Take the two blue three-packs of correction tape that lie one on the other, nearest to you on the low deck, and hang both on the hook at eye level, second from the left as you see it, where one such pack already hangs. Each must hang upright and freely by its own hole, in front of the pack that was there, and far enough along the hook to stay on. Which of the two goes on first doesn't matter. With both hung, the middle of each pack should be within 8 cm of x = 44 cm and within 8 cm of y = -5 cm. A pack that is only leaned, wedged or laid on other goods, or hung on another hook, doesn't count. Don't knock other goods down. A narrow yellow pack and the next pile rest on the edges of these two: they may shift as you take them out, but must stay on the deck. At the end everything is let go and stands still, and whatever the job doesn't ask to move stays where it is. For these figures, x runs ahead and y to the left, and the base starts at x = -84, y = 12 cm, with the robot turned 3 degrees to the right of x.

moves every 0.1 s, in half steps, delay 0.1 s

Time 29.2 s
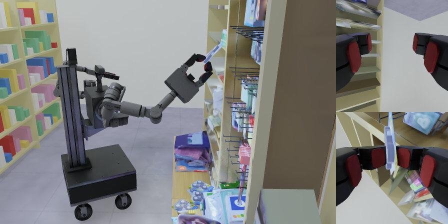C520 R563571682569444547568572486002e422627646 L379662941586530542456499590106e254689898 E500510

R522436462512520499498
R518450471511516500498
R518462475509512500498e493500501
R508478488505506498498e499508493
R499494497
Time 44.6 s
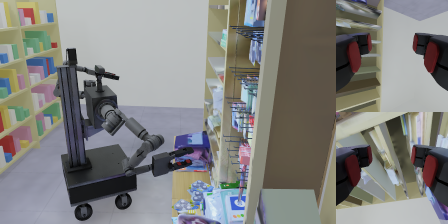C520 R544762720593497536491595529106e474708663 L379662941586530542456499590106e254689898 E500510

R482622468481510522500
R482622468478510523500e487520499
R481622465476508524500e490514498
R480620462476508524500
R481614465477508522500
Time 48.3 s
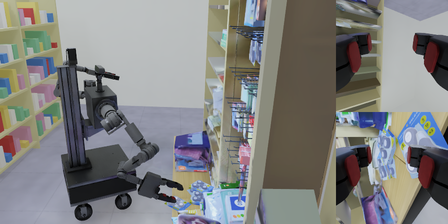C520 R521831714588546514455589494102e466730676 L379662941586530541457499590106e254689898 E500510

R497478501
R497470501
R476470496501500498500
R455474488
R429490483500500496500
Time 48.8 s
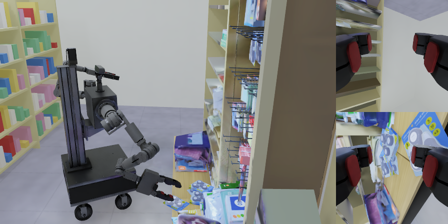C520 R515825713588546514455589494106e463732676 L379662941586530542456499590106e254689898 E500510

R411506479501500492500
R416520481502500490500
R420534483502500492500
R442538487502500492500
R456540491501500494500
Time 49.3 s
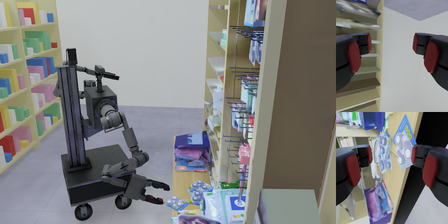C520 R495831708591538515462592495106e446745679 L379662941586530542456499590106e254689898 E500510

R470540497501500494500
R482540496501500492500
R494538499501500494500
R499536502502500496500
R504530502502500496500
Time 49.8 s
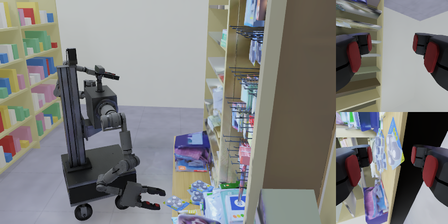C520 R492840707594532515468595496106e431752683 L379662941586530542457499590106e254689898 E500510

R508522501
R507520503501500498500
R510520502
R505512502
hold
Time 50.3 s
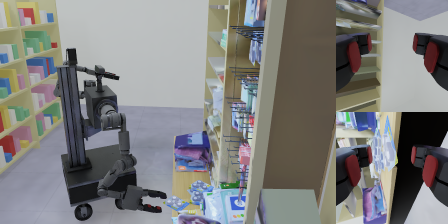C520 R494846707594530515470595496106e426754687 L379662941586530542457499590106e254689898 E500510

Re490502502
Re490500502
Re492502503
Re491502505
Re492502503
R523506517499500497500e500502515
R546512534e508504526
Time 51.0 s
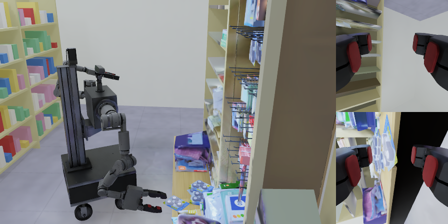C520 R495847708594530514470595496106e426754688 L379662941586530542457499590106e254689898 E500510

R548508530501498498476
R544504520501498498476
R524502511500500500460
R507500503500500500460
R502498501500500500478
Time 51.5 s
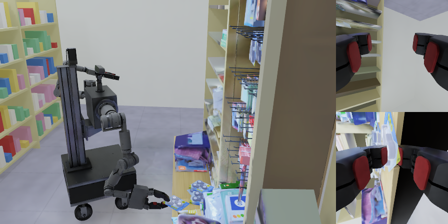C520 R504848715594529516471596497036e429755691 L379662941586530542457499590106e254689898 E500510

R500500500500500500473
hold
hold
hold
hold
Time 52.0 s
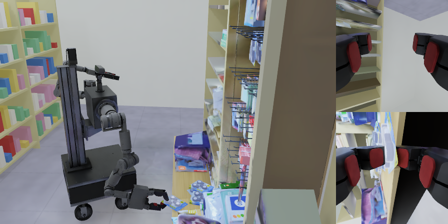C520 R504847714595529516472596496002e429754691 L379662941586530542457499590106e254689898 E500510

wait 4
R500492500506502501498
R500486500513504499498
R503478499521506498498
R502474501525508498498
R502468501529508498498
R501462503531508499498
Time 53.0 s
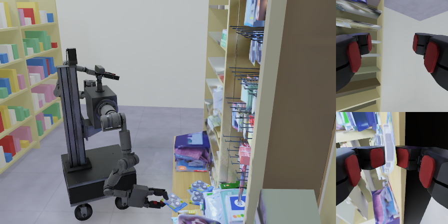C520 R504842714595525515472594518002e430754690 L379662941586530542457499590106e254689898 E500510

R502456505529508498498
R500456509528506497498
R501446518521504497498
R498440523516504498498
R499434530506500496498
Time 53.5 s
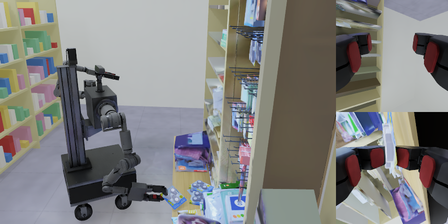C520 R503830717597521515475588541002e434752687 L379662941586530542457499590106e254689898 E500510

R501430538499498493498
R520410533495490487498
R540392527493480481498
R552382517491476476498
R552380511487476475498
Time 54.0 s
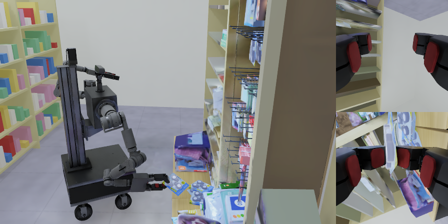C520 R510805726596509527482592535002e447745681 L379662941586530542457499590106e254689898 E500510

R549378507487476475498
R550376501487476475498
R547376499489476475498e559422443
R547374497490478474498e551414440
R543374493488480473498
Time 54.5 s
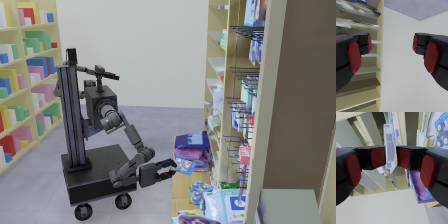C520 R522773726588491547498597523002e464727670 L379662941586530542457499590106e254689898 E500510

R541374492490480474498
R538374493492480474498
R536374492490482474498
R534372489490484474498e509394451
R533372486494486475498e498396451
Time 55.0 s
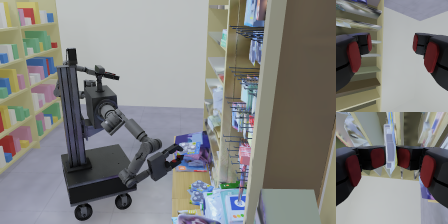C520 R532740725574477563518597516002e472703659 L379662941586530542457499590106e254689898 E500510

R532372488494486475498
R532370488495488473498
R531370485496490474498
R528372486496490474498
R525374483497492477498
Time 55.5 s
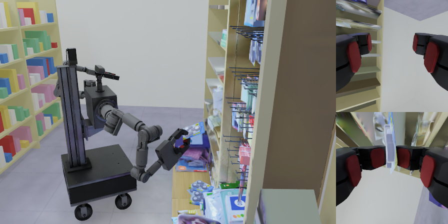C520 R539710722561466572535593515002e469681650 L379662941586530542457499590106e254689898 E500510

R523374482497492477498e449442462
R524372482497494477498e445456462
R524374480499496478498
R523374478501498478498
R523374478498500479498
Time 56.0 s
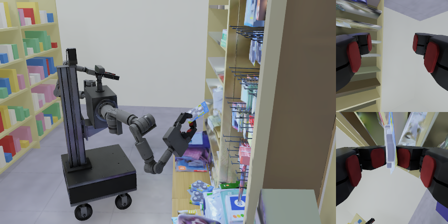C520 R545676717548456576552584516002e458668642 L379662941586530542457499590106e254689898 E500510

R522368475498500479498
R521370474500502480498
R521374472502504481498e472496485
R522376471501504483498e476498489
R522374471502506486498
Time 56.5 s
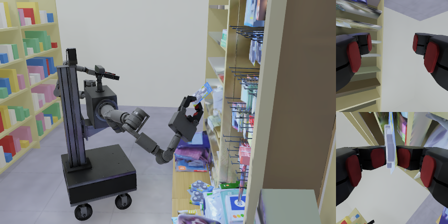C520 R552640709541448575566573515002e449662637 L379662941586530542457499590106e255689898 E500510

R521376468502510486498
R522378466501512487498
R521376463500512489498
R523378460501514492498
R523380458503516493498
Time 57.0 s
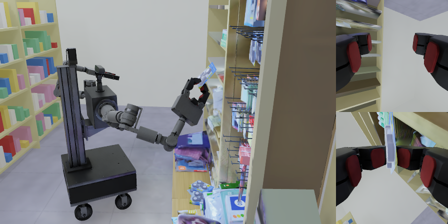C520 R558608700543443569574566509002e444658636 L379662941586530542457499590106e255689898 E500510

R523380453504518495498
R525382450503522497498
R529384445504526500498
R531386442505528502498
R530398439508530506498
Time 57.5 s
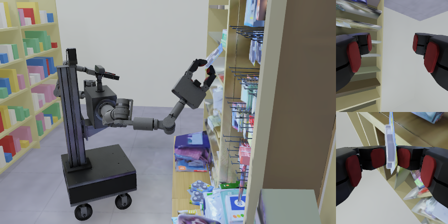C520 R566577686557440556575566495002e437650636 L379662941586530542457499590106e254689898 E500510

R531408437509532509498
R527430446509528509498
R523446455510524507498e474502495
R515460467508518506498e487512494
R515474472506516505498
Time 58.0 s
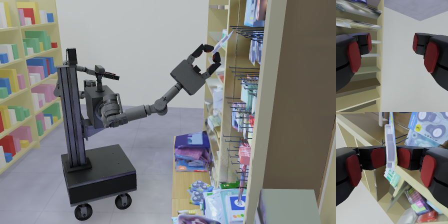C520 R572560674571440537568572485002e428646636 L379662941586530541457499590106e255689898 E500510

R506486487502508501498
R502498496
hold
hold
hold
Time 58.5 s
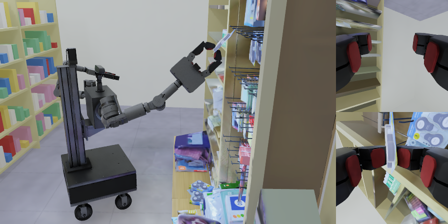C520 R573557671573440532567573484002e428647635 L379662941586530542457499590106e255689898 E500510

R509496500
R521492498
R528494497
R526494501
R522498501
R515500500
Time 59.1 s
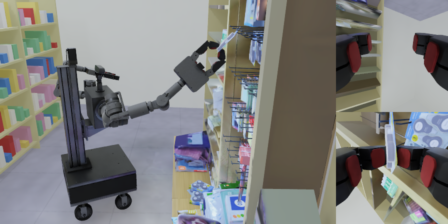C520 R579556670574440532566573483002e432644638 L379662941586530541457499590106e255689898 E500510

R508500501
hold
hold
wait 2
R503502497
R508506493
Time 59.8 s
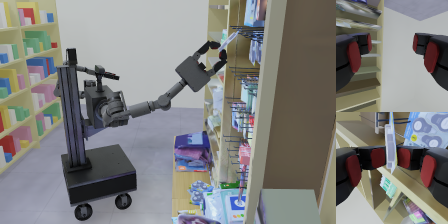C520 R581556670573440532566573483002e434643639 L379662941586530541457499590106e255689898 E500510

R511508496
R513510501
R513508501
R511506500
R513506501
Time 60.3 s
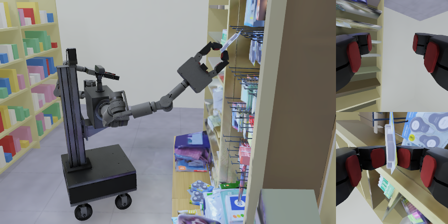C520 R584558671573440533567573483002e436643640 L379662941586530541457499590106e255689898 E500510

R513506501
R513504501
R515502500
R518506499
R516508498
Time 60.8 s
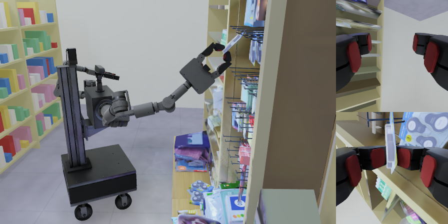C520 R588559670574440532566573483002e440642641 L379662941586530541457499590106e255689898 E500510

R518506499
R518502499
R513502501
R508500501
hold
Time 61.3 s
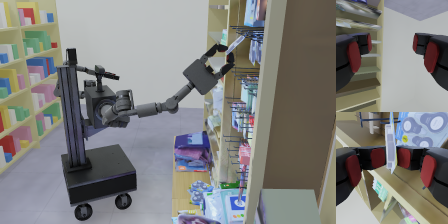C520 R591560670574440532566573483002e443642643 L379662941586530541457499590106e255689898 E500510

hold
hold
hold
R500500500502500501540
R500500500500500500540
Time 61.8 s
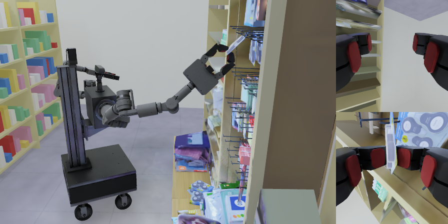C520 R592560670574440532566573483012e444641643 L379662941586530541457499590106e255689898 E500510

R500502500500500500540
R500502500500500500540
R500498500500500500540
R500500500500500500526
R500502500500500500512
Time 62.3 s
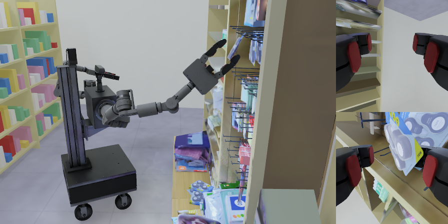C520 R591559670573440532567573483105e443642643 L379662941586530541457499590106e255689898 E500510

hold
hold
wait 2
R489508495
R480516491
R467526485
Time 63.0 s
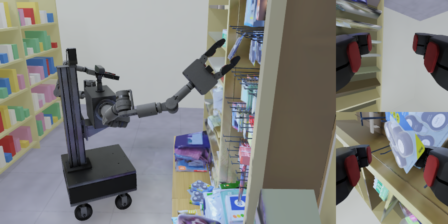C520 R589561670573440533567573484106e441644641 L379662941586530542456499590106e254689898 E500510

R458532481
R450538479
R445538475
R446534478
R452530476
